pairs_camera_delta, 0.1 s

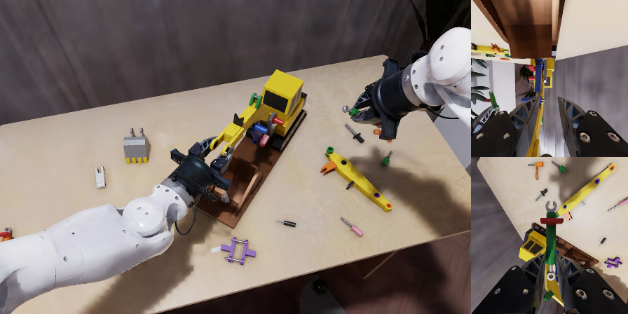R 242 -91 735, -32 13 94, -14 97 -18, 16. L -27 -33 801, 53 -62 57, -85 -45 30, 29. Camera 819, 0 -54 -84

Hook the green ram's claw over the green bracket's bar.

R: position x=-23 y=-12 z=-14 rotation rx=+0.7 ry=-4.3 rz=+4.6 grip=-16 | L: position x=+0 y=+0 z=+0 grip=+1
